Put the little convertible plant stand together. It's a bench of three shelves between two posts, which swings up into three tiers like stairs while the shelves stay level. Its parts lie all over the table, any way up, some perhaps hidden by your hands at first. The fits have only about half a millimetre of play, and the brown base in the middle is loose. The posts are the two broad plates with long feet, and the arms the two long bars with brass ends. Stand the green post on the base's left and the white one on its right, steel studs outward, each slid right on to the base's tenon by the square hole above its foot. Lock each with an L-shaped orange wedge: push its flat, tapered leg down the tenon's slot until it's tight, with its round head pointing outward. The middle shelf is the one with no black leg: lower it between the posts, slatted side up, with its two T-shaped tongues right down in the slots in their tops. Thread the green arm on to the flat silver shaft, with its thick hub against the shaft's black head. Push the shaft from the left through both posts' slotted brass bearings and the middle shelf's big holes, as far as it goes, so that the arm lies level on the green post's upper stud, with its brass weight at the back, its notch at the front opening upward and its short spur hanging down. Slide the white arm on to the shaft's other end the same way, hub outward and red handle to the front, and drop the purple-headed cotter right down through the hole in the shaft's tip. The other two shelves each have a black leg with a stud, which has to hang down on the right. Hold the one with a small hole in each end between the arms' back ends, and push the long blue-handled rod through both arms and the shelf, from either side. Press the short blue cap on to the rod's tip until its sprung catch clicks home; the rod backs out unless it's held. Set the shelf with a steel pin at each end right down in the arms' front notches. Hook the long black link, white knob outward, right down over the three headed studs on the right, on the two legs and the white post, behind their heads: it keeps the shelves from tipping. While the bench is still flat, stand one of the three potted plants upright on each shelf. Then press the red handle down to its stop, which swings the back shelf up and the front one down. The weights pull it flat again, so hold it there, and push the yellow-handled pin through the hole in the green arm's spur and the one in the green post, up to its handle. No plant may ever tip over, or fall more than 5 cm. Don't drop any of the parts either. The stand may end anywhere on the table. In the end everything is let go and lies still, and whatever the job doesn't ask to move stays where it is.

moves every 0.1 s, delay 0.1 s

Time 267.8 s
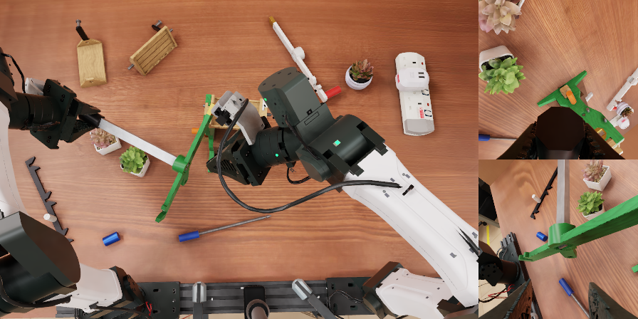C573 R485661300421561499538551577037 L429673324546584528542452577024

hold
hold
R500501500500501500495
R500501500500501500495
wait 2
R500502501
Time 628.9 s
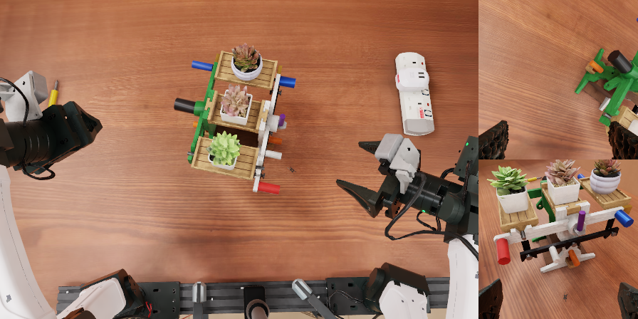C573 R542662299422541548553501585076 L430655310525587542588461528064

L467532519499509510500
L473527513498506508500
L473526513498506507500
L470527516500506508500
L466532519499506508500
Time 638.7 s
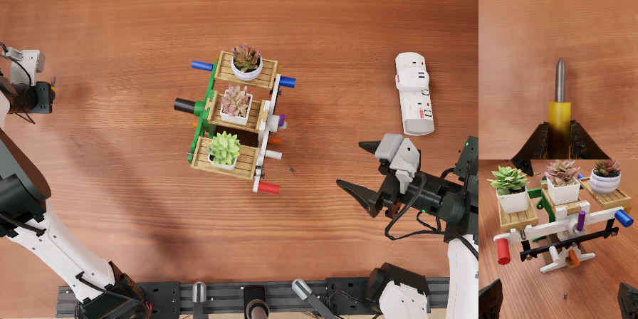C573 R542662299422541548553501585076 L383710357505587550600498492013

L498496500
L498503499
L499504499
L500504499
L500503499
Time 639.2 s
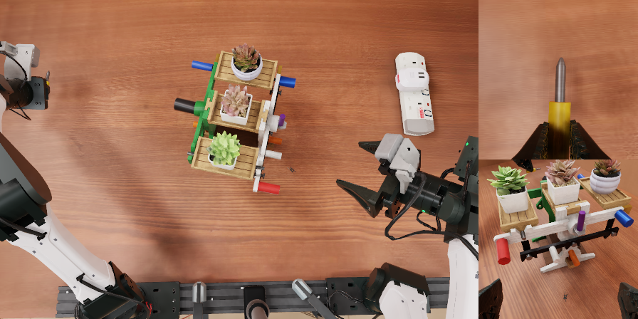C573 R542662299422541548553501585076 L383708357504586551600500493013

L500503499
L501503499
L501503499
L501503499
L501503499
L501503499
L501503499
L501503499
L501503499
L501503499
L501503499
L501503499
R500498501501499499495 L503505497499501499490
R499495502502499498495 L505508496499501498490
R497497502499498498490 L510502494500504499490
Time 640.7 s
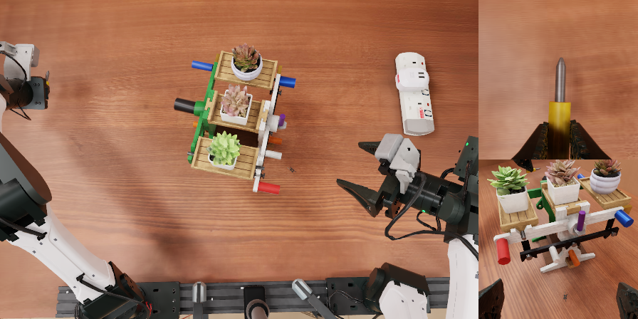C573 R542662299422541548553501585071 L383708357503586551600500493013

R495498502496497498490 L515496493502507500490
R489502502490493498490 L523487493507513504490
R485506501484491498490 L531476495512519507490
R484509502481490498490 L537474495514523508490
R484510502481490497490 L539479495514525509490
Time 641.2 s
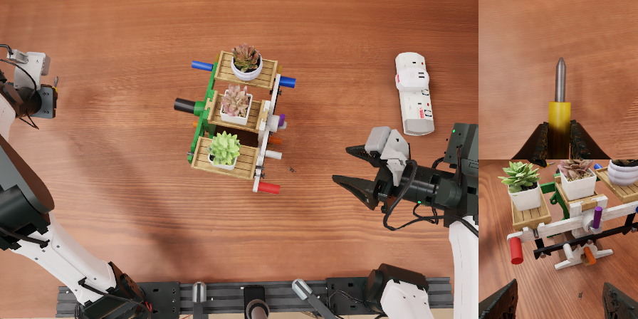C573 R537665299418548532544516589051 L390707354505583556598507482013

R484509502482490497491 L540487492513525508490
R483510502482490497494 L541492490512525508490
R483511502481489497500 L541491490513525509490
R483510501481489497500 L541489491514526509490
R483510502482488497500 L541489491514526509490
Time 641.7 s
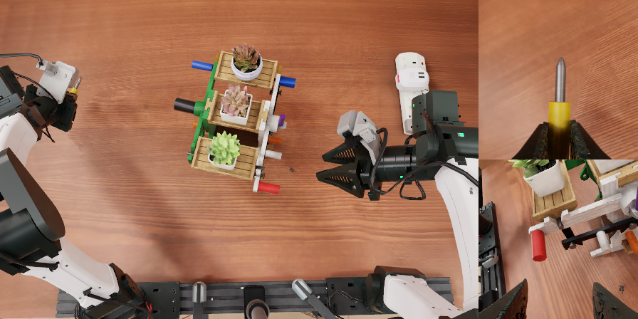C573 R529671299416554503530543585042 L403704351512573567588523458013

R483511501483488498500 L540490491514526509490
R482511501483488498500 L541490490513526509490
R482511501483488498500 L541491490513525509490
R476513499484488499500 L541490490514525509490
R471516498484488500500 L541491489514525509490
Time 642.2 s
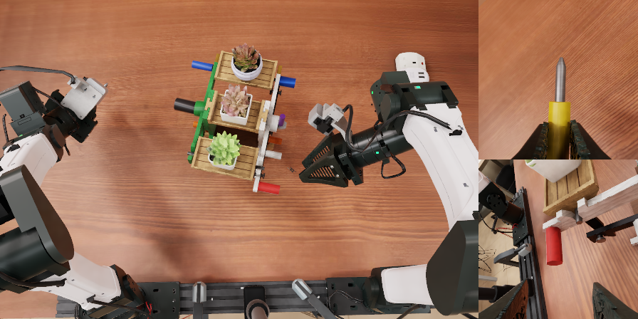C573 R520678298419552471518568571042 L418702348524563574567544440013

R471513491489491501500 L541491488514526509490
R474509488494496501500 L541491489514526509490
R485502493 L540491489514526509490
R494499493496502501500 L540491488514525509490
R498496496498502501500 L540492487515525509490
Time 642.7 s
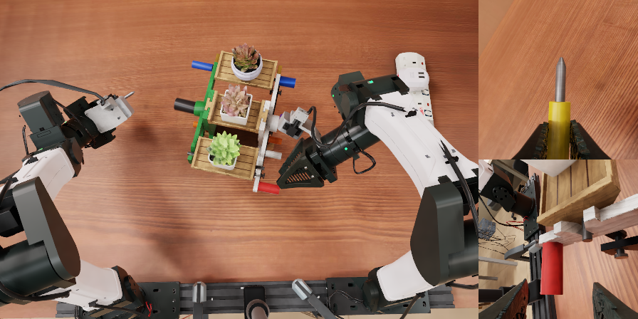C573 R514682296422549463514573567042 L432700344538555574542561433013

R499497496 L540492487515525509490
R499497497 L540492486514525509490
R499497497 L540492486515525509490
R499497497 L540491486515525510490
R499497497 L541493486515525509490
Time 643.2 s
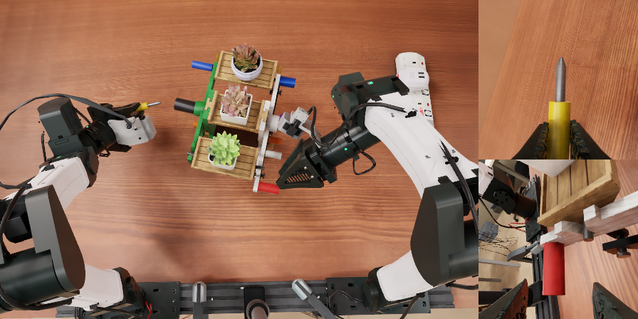C573 R514681295421549463514574566042 L446699341552549570515576436013

R499498498 L541493486514523508490
L538494485512520507490
L533495486510517506490
L525495489508513504490
L521496490506510503490
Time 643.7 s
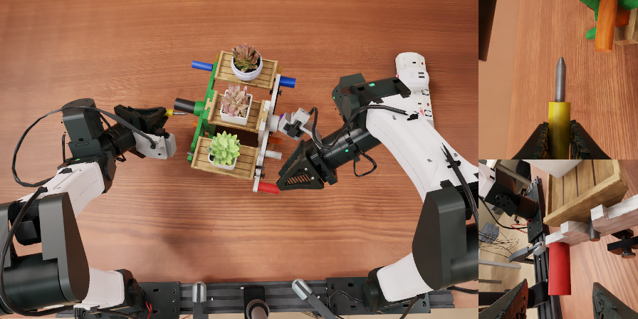C573 R514681295421548463514574566042 L457698338561546564497583444013

L519497491505508502490
L517497491504507502490
L514498492503505502490
L512499493503504502490
L508497497503503501490
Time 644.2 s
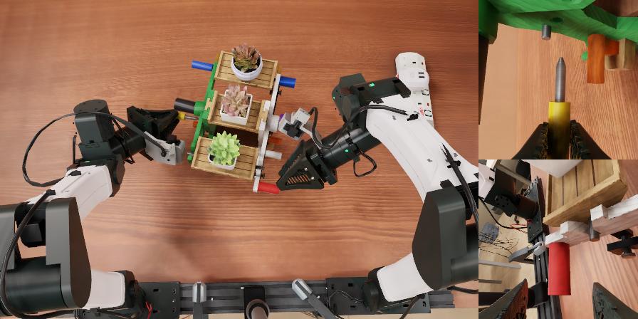C573 R514681295421548463514574566042 L463697336565544562491585449013

L504495500
L502495501
L502495501
L502495501
L502494501
L502495501
L502494502
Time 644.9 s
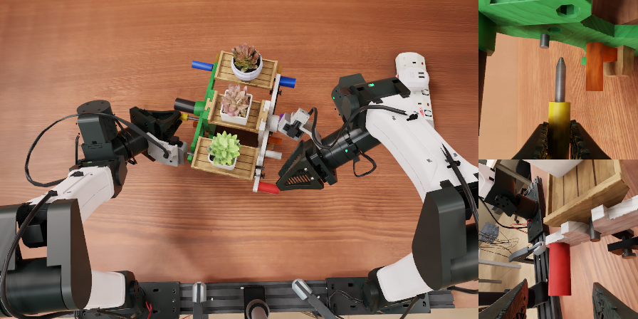C573 R513681295421548463514574566042 L464697335565545562490585449013

L501494502
L501495502
L501496502
L501497501
hold
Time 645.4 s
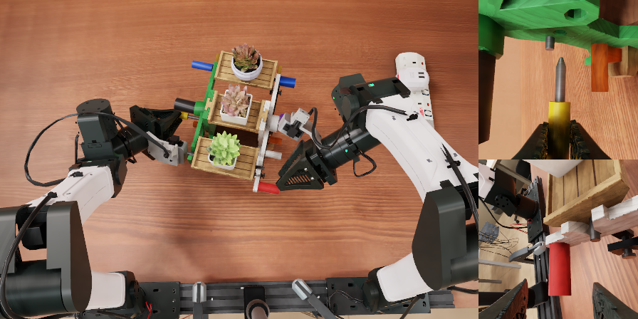C573 R513681295421548463514574566042 L464696336565544562489586450013

hold
hold
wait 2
R498501499
R495503498501500500500
R494503497501500500500
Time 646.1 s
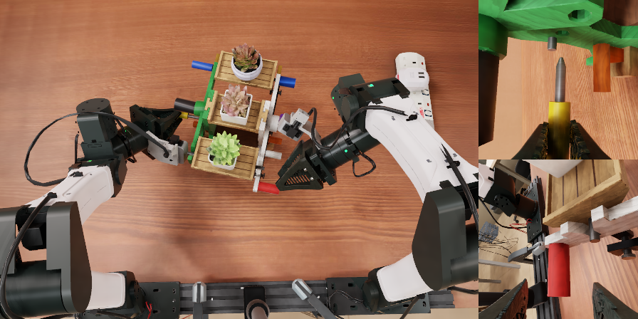C573 R513682295421549463514573567042 L464696336565544562489586450013

R493502496501501499500
R495501497
R495502496
R495503497
R496503498
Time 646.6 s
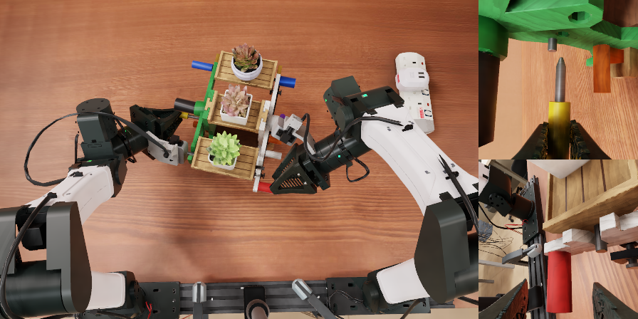C573 R510683293421550464514571569042 L464695336566544562489586450013

R496502498
R495503498
R495502497
R495502497
R494502497
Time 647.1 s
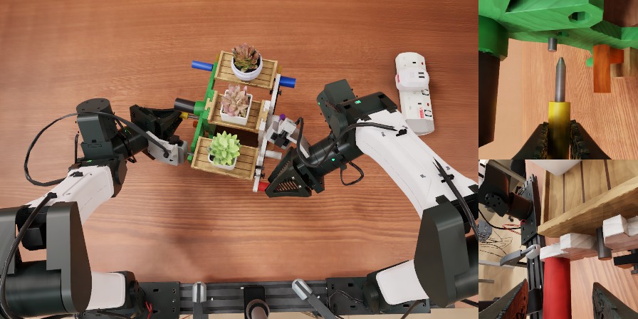C573 R508685292421551465514571569042 L464695336566544562489586450013

R495501498
R498499498
hold
hold
hold
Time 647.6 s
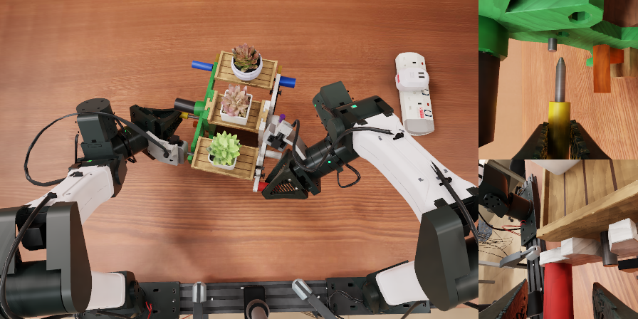C573 R507685292422551464515571569042 L464695336566544562489586450013

hold
R499499500499500501495
R500500500499500501495
R500500500500500500490
R500501501500500500490
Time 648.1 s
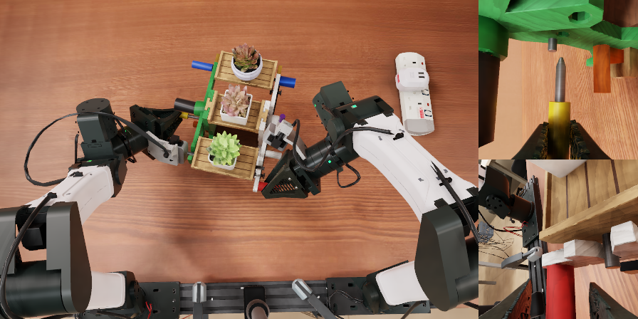C573 R507685292421550464515572568033 L464695336566544562489586450013

R500501500500500500490
R500501500500500500490
R500501500500500500490
R500500501500500500490
R500500501500500500492
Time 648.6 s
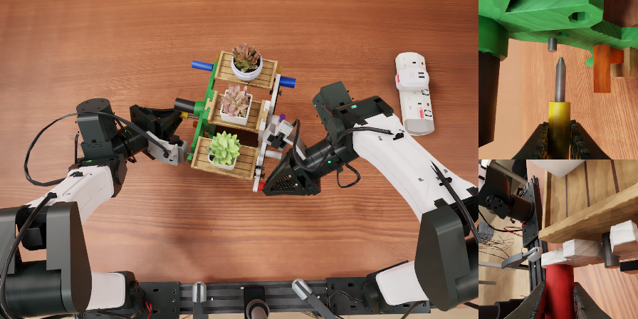C573 R507685292421550464515572568017 L464695336566544562489586450013

R500500501500500500495
R500500501500500500495
R500500501500500500505
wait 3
L498500500
R500500501 L496500500
R500501501501500500500 L494500501
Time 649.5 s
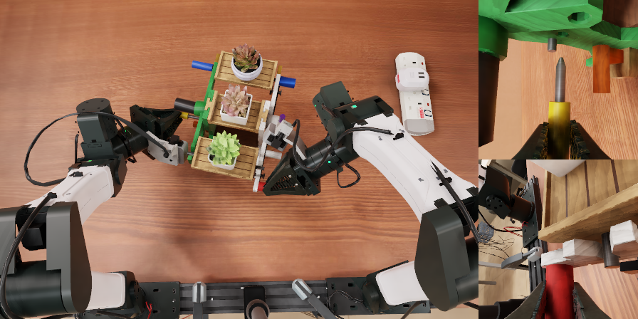C573 R507685292421550464515572568017 L464696336566544561489586450013

R500503501502500499500 L493500502
R500505500504500499500 L494500502
R500507500506500498500 L494501501
R501509500507500498500 L494502501
R501510500508500497500 L494503501
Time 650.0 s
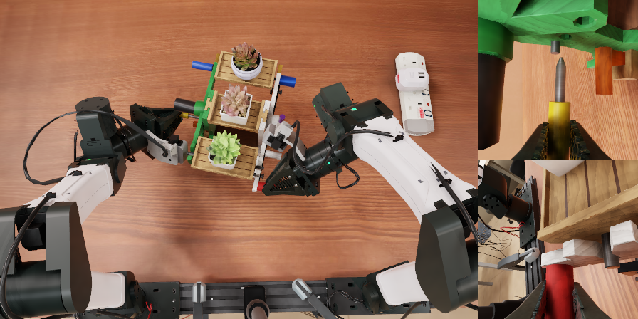C573 R507686292421551466514569571017 L464695336567543561489586450013

R502510500508500496500 L494502501
R502510501508500495500 L495503500
R502511501509500495500 L497502500
R502510501508500496500 L499503500
R502511501509500496500 L500503500
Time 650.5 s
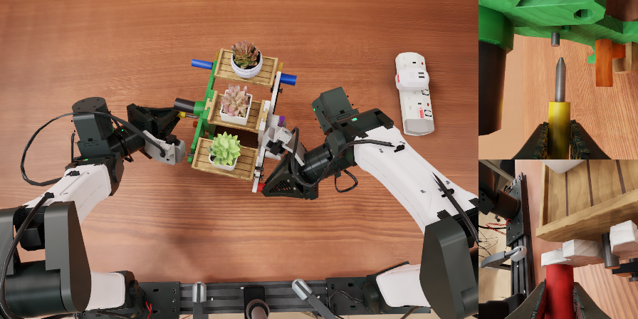C573 R507689293421555472515562577017 L463695336566543562489587451013

R502511502509500495500 L500503500
R502511501509500495500 L500503500
R503511502509500495500
R502511502509500495500
R502510502508501496500
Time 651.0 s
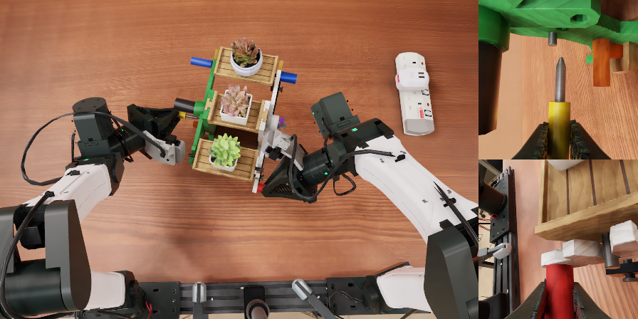C573 R507692293423559476516555582017 L463696336566544561489586450013

R503511502509501496500
R503511503509501495500
R503510503508501495500
R503510503508501495500
R503510503509501495500
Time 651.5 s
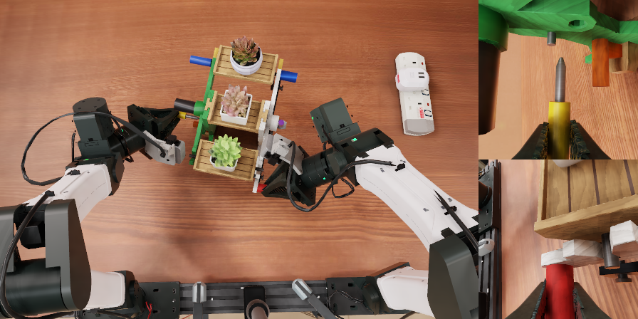C573 R507695294424562482517546587017 L463696336566544561489586450013

R503510503508501495500
R503510503508501495500 L501499500
R503510504509501496500 L502499499
R503509504508501496500 L502500499
R503509504509501495500 L503500499
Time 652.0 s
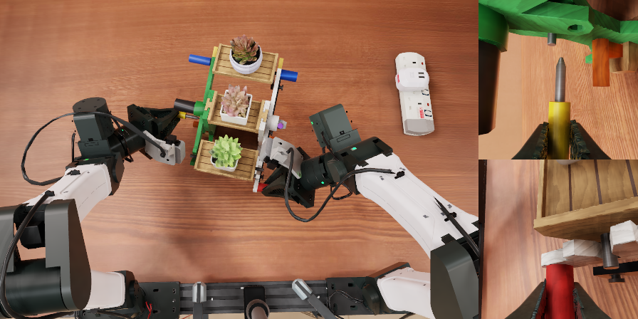C573 R508698296425565489518537591017 L463695336566543561489586451013

R503510505509501495500 L504500498
R504510505509501495500 L503501498
R504510505509501496500 L503501498
R504510505510501495500 L503501498
R504509505509501495500 L504501498
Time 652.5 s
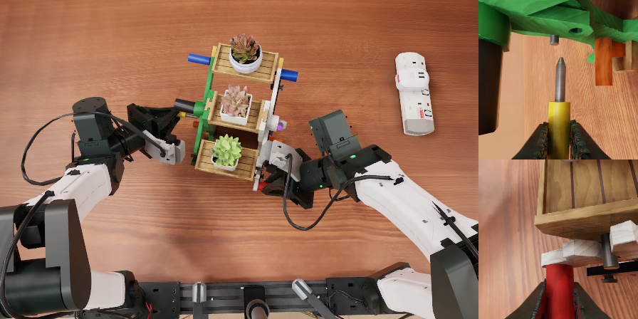C573 R508701297426567495519528594017 L463695336566543562489587451013

R504509505509501495500 L504502497
R504510506510501495500 L504502497
R504509506509501495500 L504502497
R505509506509501495500 L503502497
R504509507510501495500 L502502496
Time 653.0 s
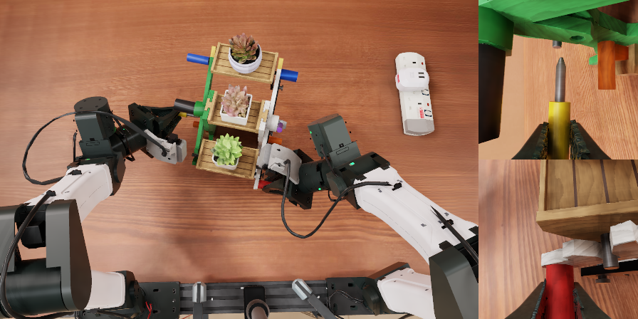C573 R508703299428569501520519596017 L464695337566543562490587451013

R504509506509501495500 L502502496
R505509507509501495500 L502502496
R505509507510501495500 L502502496
R504508507509501496500 L501502496
R505508507510502495500 L500501497
